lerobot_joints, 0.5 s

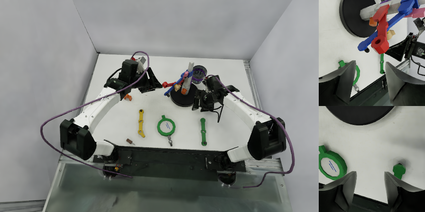R joints 22 86 62 -44 -10 24, 274 -152 110, 30 30 -91, 4 -95 -30, 49. L joints -23 78 67 -26 22 -41, 318 86 242, 55 -62 -56, -10 -71 69, 51. Camera -159 42 930, 47 3 -88, 6 -100 0
{"right_j1.pos": 21.9, "right_j2.pos": 85.6, "right_j3.pos": 61.9, "right_j4.pos": -43.6, "right_j5.pos": -9.8, "right_j6.pos": 23.9, "right_grip.pos": 52, "left_j1.pos": -22.9, "left_j2.pos": 77.7, "left_j3.pos": 67.2, "left_j4.pos": -26.5, "left_j5.pos": 21.7, "left_j6.pos": -41.1, "left_grip.pos": 53}

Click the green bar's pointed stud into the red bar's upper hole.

{"right_j1.pos": 21.9, "right_j2.pos": 96.0, "right_j3.pos": 70.5, "right_j4.pos": -61.5, "right_j5.pos": -1.7, "right_j6.pos": 18.9, "right_grip.pos": 53, "left_j1.pos": -21.1, "left_j2.pos": 76.3, "left_j3.pos": 64.1, "left_j4.pos": -20.0, "left_j5.pos": 26.5, "left_j6.pos": -60.9, "left_grip.pos": 54}
